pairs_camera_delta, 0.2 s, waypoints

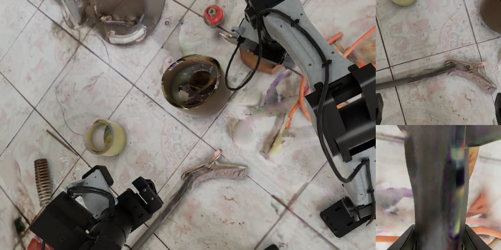R 226 -184 773, 30 14 94, 45 -89 -1, 38. L -116 151 620, 7 -19 98, 77 -61 -18, 98. Camera 868, -34 -17 -92

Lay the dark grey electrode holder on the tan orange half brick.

R: position x=-8 y=-5 z=+14 rotation rx=+0.3 ry=-1.4 rz=+0.5 grip=-38
